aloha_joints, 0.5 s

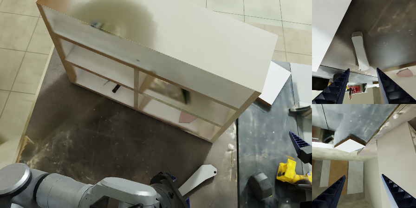R joints -12 -52 -31 -115 -72 76 80, 462 -367 203, 73 27 -63, -34 94 0, 78. L joints -59 31 -55 -131 42 91 -135, 297 -70 69, 31 -38 -87, 78 62 1, 59. Camera 195 45 829, 42 -2 -91, 11 -99 8
[-1.034, 0.540, -0.964, -2.290, 0.735, 1.581, -2.349, 0.57, -0.205, -0.913, -0.546, -2.014, -1.257, 1.330, 1.389, 0.75]

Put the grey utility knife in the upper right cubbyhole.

[-0.988, 0.523, -1.031, -2.230, 0.651, 1.508, -2.326, 0.58, -0.207, -0.913, -0.546, -2.014, -1.257, 1.331, 1.389, 0.76]
